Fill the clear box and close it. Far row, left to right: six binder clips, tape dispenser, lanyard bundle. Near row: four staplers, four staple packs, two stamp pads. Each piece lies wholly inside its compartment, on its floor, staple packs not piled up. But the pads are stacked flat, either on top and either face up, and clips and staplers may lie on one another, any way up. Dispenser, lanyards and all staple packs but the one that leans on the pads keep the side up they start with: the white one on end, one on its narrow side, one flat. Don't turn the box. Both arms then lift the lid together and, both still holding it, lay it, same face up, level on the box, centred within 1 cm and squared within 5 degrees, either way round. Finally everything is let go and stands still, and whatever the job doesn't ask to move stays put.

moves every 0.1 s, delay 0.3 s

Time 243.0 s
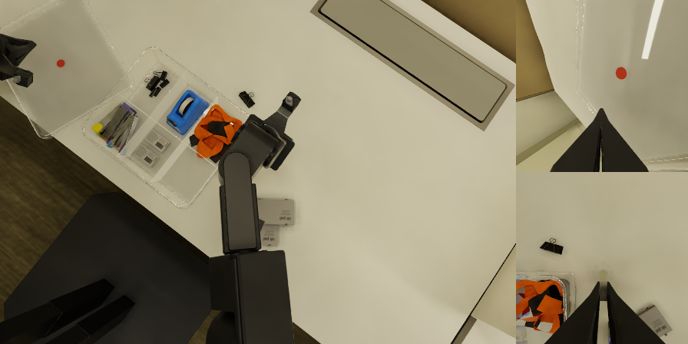C583 R510694295519595527581501441009e503630209 L375698350542571557457570443000e293637284

R492488535
R484489532
R478490528
R476490526
R487489518
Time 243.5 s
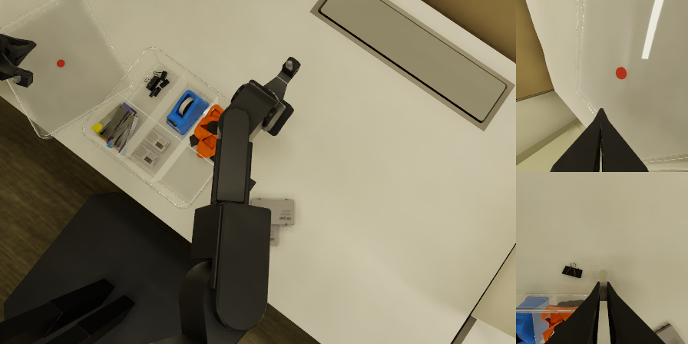C583 R507693312518595526580501440009e493628225 L375698350542571557457570443000e293637284

R490488517
R492489516501500497491
R490489517501500497491
R491488515502499497491
R494488513502499497491
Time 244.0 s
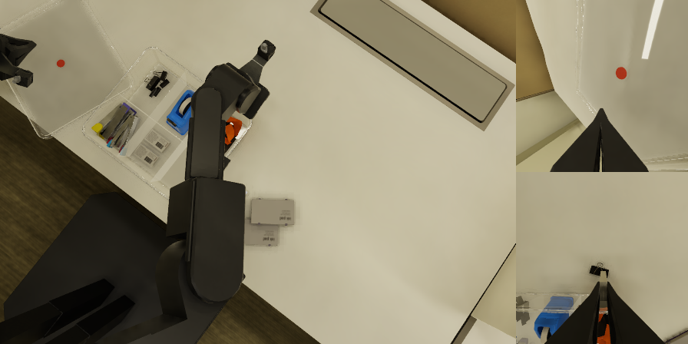C583 R497694319517595526579502439009e486628233 L375698350542571557457570443000e293637284

R498490511501499497491
R499491511501499497491
R496489512501499497491
R497488512502499497491
R499489511502499497491
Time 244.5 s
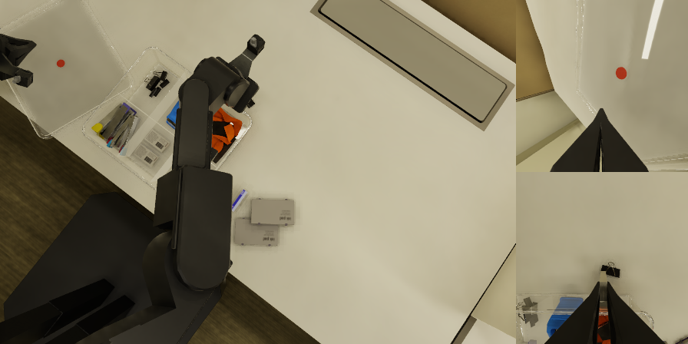C583 R492695322517595526579502439009e482627236 L375698350542571557457570443000e293637284

R499490510501500497491
R499490510501500497491
R500488510501499497491
R503487508502499497491
R506487507502499497491
